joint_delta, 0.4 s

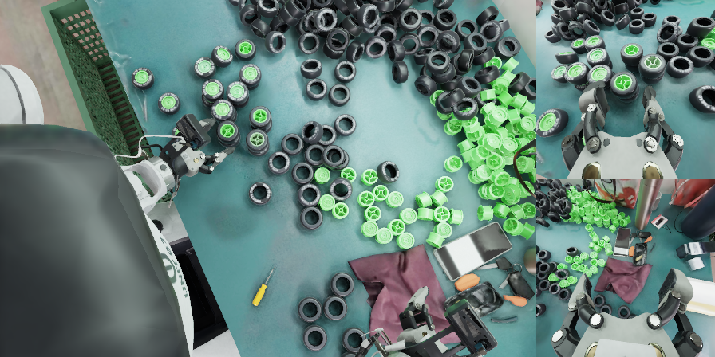R joints -88 -75 91 -126 -75 1 63, 463 -247 235, 81 11 -58, 15 -99 1, 120. L joints 130 -97 -86 -101 93 15 15, 254 259 46, 90 23 -37, 22 -97 -8, 60. Camera 227 -46 1029, 8 18 -98, 91 -43 0

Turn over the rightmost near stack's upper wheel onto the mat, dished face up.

L474516505520483512497499
